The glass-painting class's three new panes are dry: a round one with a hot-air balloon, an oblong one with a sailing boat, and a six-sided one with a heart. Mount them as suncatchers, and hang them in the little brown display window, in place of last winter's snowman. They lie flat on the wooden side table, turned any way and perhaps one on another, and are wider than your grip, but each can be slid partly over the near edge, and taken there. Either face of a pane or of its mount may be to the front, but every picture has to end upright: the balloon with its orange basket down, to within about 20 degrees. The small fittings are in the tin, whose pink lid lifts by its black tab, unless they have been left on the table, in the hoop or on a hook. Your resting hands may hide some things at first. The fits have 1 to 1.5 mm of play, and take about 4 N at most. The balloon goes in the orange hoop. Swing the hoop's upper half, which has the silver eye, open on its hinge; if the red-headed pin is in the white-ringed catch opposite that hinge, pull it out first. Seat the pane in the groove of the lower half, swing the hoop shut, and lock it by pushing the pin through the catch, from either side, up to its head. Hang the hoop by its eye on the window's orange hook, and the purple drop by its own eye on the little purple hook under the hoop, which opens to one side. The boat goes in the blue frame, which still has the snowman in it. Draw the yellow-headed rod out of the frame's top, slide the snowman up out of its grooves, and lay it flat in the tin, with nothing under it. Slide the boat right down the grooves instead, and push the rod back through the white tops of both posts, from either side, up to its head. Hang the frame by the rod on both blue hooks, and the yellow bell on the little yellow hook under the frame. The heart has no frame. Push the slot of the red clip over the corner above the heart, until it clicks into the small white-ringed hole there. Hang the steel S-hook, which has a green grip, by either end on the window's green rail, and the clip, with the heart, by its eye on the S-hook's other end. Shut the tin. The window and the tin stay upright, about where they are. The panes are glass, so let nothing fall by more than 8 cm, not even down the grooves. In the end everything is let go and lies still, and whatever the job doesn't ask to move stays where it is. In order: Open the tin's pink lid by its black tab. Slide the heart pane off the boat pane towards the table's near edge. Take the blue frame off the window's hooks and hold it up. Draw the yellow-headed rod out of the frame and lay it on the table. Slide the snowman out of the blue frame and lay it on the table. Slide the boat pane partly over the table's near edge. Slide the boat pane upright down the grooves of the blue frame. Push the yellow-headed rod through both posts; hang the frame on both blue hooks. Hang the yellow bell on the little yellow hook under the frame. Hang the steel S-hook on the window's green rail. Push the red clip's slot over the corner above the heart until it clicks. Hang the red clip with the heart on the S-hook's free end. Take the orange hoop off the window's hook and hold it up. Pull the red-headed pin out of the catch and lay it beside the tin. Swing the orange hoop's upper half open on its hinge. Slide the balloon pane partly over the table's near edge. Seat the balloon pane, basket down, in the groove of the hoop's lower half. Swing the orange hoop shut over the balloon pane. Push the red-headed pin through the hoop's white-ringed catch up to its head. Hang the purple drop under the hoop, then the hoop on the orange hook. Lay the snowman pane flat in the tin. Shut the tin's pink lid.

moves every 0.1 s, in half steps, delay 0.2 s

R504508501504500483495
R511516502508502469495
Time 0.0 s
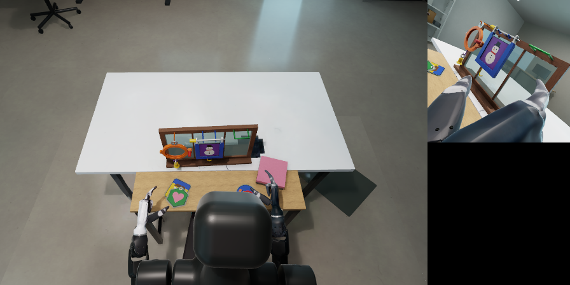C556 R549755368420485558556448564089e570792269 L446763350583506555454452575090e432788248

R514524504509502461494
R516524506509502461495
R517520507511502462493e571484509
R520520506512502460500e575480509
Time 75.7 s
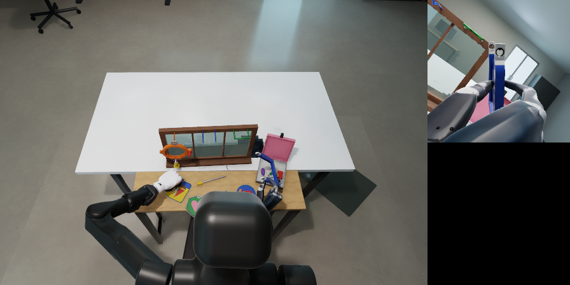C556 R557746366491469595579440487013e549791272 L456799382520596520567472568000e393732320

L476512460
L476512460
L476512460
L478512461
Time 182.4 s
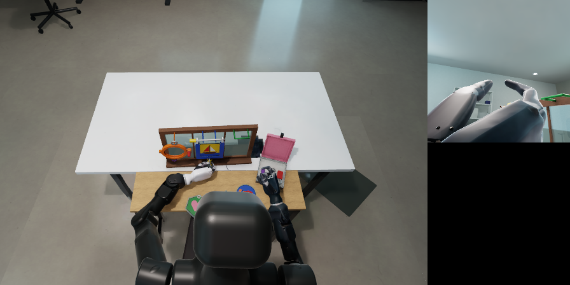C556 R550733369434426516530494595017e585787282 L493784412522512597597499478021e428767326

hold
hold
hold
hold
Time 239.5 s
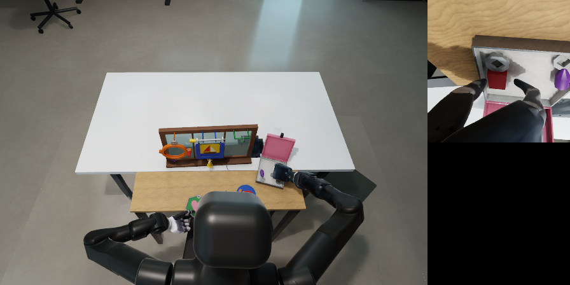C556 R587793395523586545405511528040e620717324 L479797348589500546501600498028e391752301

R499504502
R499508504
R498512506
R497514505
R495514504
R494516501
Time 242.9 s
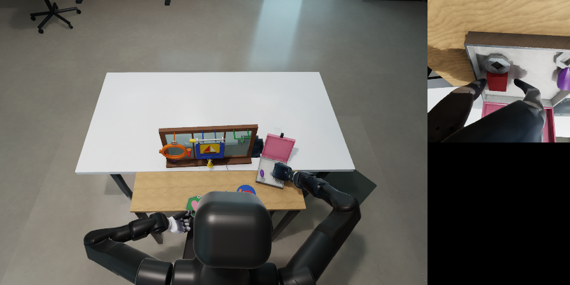C556 R587795398522586547405509529040e618718326 L479797348589500546501600498028e391752301

R499508497
R499506497
R499506497
R501506498
R501506498
R501504498
R500500500
hold
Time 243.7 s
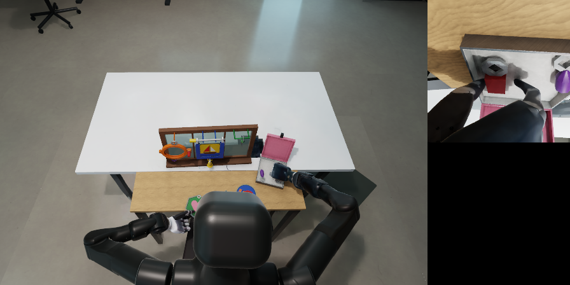C556 R586796398522586547405509529040e618719326 L479797348589500546501600498029e391752301

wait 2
R500498500500500500460 L500500500500500500469
R500498500500500500460 L500500500500500500469
R497494501502500501479 L500500500500500500491
R497496501502500501479
R499496502502500501479
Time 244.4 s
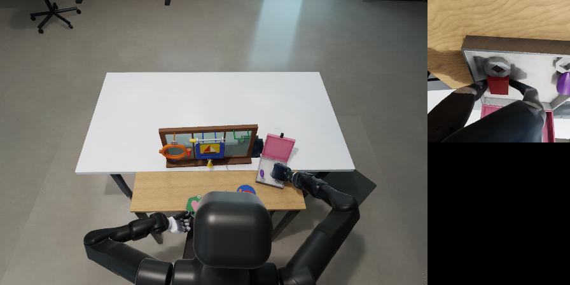C556 R587796398523586546405510529027e618719326 L479797348589500546501600498003e391752301

R497496501
R499496502
R497498501
R497498501
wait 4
R496482502
R493464503
R491440503499502502490
R487418508499502504490
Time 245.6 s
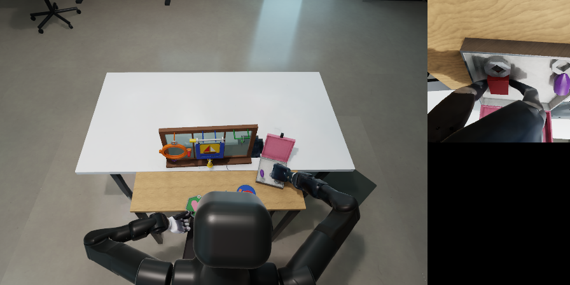C556 R585795396522586545404510528027e619717325 L479797348589500546501600498003e391752301

R487408513503502507490
R467434510498508518490
R445464504493514529490
R432492494488512533490
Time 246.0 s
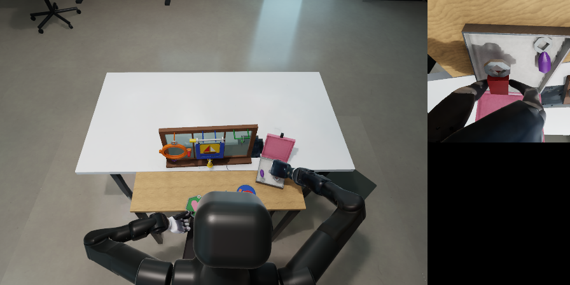C556 R581782397517589543405503531027e620712325 L479797348589500546501600498003e391752301

R426504489487512534490
R426510485484512535490
R429512484482510534490e485522512
R435508483482510534490e485522512
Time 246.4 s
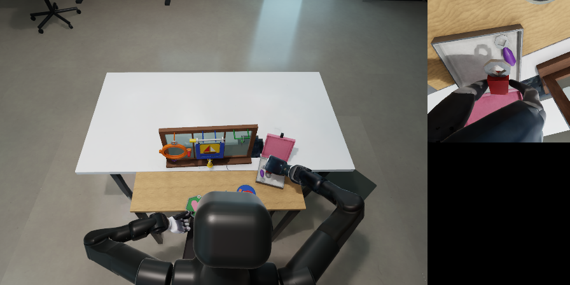C556 R568780395498594534410483541027e619714325 L479797348589500546501600498003e391752301

R432500486484510535490
R434494487482510534490
R439500484481510533490
R442496483480510534490
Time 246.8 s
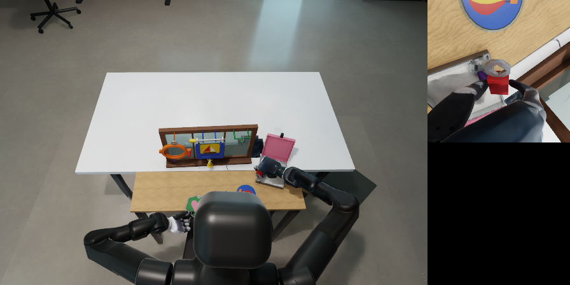C556 R556781393478595524420469551027e617718327 L479797348589500546501600498003e391752301

R443496484480510534490
R448494485480510534490
R449492483478510533490
R453488483478510533490 L501476496
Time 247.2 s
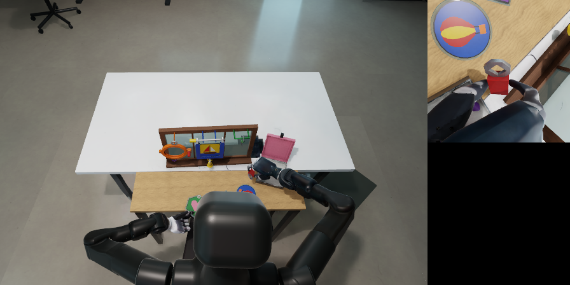C556 R546779390457589514433458562027e616723327 L479797348589500546501600498003e391751301

R456486483479508532490 L499450490
R464486486480506530490 L504428493507504500500
R470488487481506528490 L506418506516504501500
R477488492487506523490 L509428508516504501500
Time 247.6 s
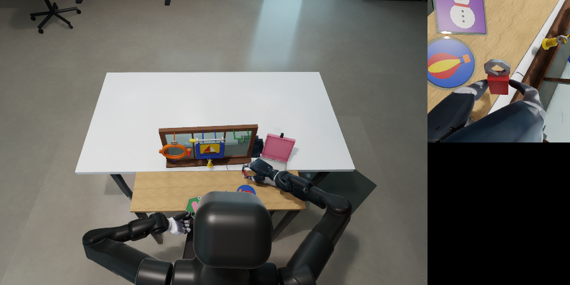C556 R538775387439579505447455572027e615727327 L479791345590501545500600498003e390749302

R477486492483506525490 L517452521527508503500
R473480490480506530490 L523472534537512505500
R473476490480506534490e497540486 L529482536539514507500e517506528
R476478489478506533490e498544484 L533484529537514505500e521508530
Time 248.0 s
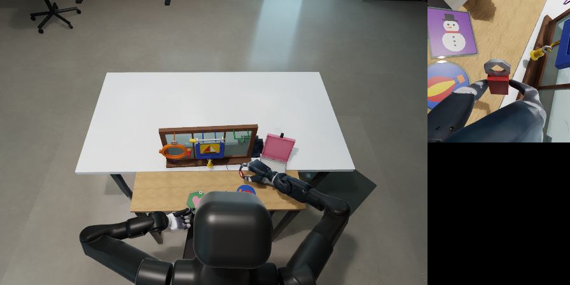C556 R534772386426567500460455580027e615731325 L481781349591497540497599516003e390747305

R481488482475506534490 L535480530539514507500
R483492482475504531490 L535478530540512505500
R488492489487502520490 L524486518523508501500
R493488493488502518490 L521490512518508502500
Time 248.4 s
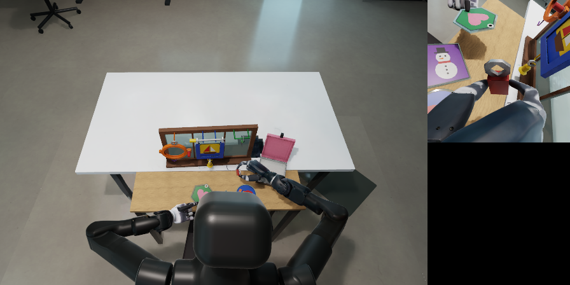C556 R530766384412547496474459588027e615737323 L487779355595493531493590543003e393749309

R494482494486504522490 L521488516523508505500
R495480497488504521490e497534483 L522484517526506505500
R495492497492500512490e496532485 L515490510515504503500
R496506492491500511490 L513494506511504502500
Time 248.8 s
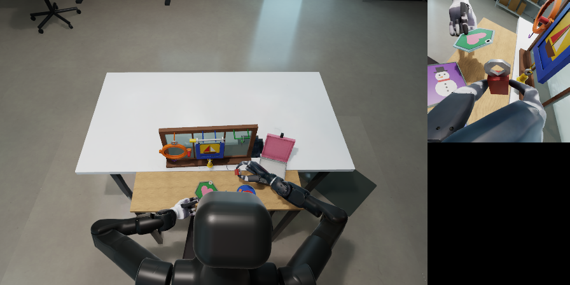C556 R529761384406535495482462591027e615740321 L490777357596492525493583555003e396751311

R497508491488500511490 L511492509514504504500
R499492497491502513490 L512490511515504503500
R500488500493502514490 L513490509515504503500
R498488499493502514490e494526487 L513492509514504504500
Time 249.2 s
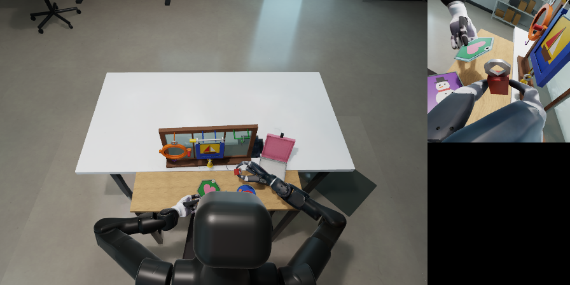C556 R529762383404528494485467593027e615744319 L492776359597492523492578562003e398752313

R497492498493500510490e493528486 L512492508512502503500
R494504494494500506490 L507494504506502502500
R494512491 L503496502e502494508
R497504498
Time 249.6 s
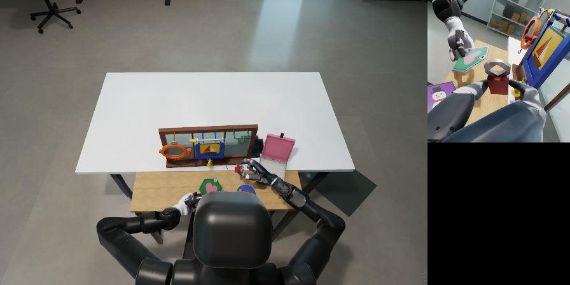C556 R529759383402521495488468594027e614747317 L494775360598492521491573567003e399753314

hold
L501496503
hold
hold
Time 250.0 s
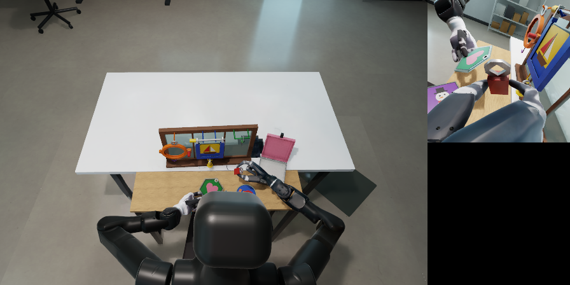C556 R529760382402520494488469594027e614749316 L494775360598493520491573568003e400753315

R503486499493502514490 L513490509517502504500
R508474498484504528490 L524482518532504509500
R515472496482504534490 L531480523538504511500
R516476491481502536490e494542470 L532480521539504514500
R520478492481502536490e491548463 L531482518538504515500
R519488489478502536490 L531480518538504515500
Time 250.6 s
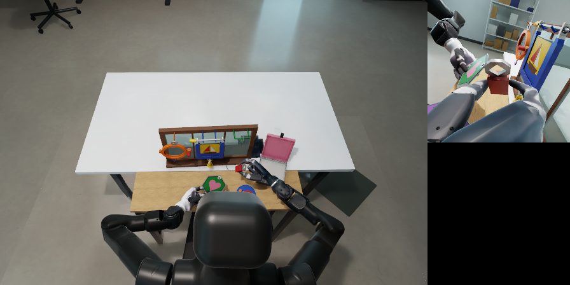C556 R532752384400498497497477597027e614752314 L498772364598495517488553584003e403754318

R523498487477502535490 L531478518539502514500
R531486489481502536490 L530476520539500514500e534522513
R537480491485502538490e487546458 L531476518536498514500e536522512
R540482490485504538490e480552453 L528474519537494513500
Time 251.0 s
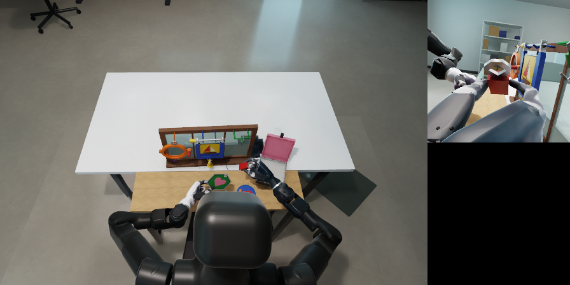C556 R537747383404472501504490599027e612759308 L504768368599501514486527595003e409757321

R539496488482502538490 L522472522537492513500
R537506484482500538490 L518470524538490511500
R553492489486504539490e482542455 L512468529538488511500
R557488487489504538490e479542452 L509470530537486510500e530526498
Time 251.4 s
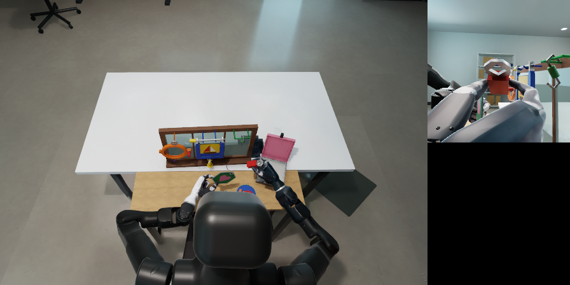C556 R546742382415448507507502600027e610766301 L507762372598505520480499598003e415760324

R552500484486502539490 L507468529537484510500e532534492
R550506483485502538490 L506470528536484507500
R534502489492502523490 L506480521534484510500
R510504492498500506490e483520482 L506476521536482512500
